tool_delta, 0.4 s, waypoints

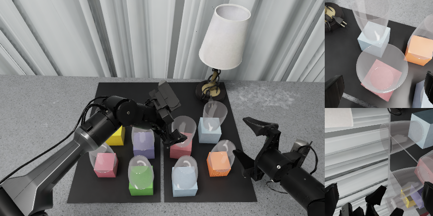R 212 464 281, -38 31 87, -5 93 -36, 99. L 37 505 352, 65 71 27, 39 0 -92, 99. Camera 699, 0 77 63, 100 0 0

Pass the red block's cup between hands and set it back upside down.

R500500500500500500501 L491497558499501500501
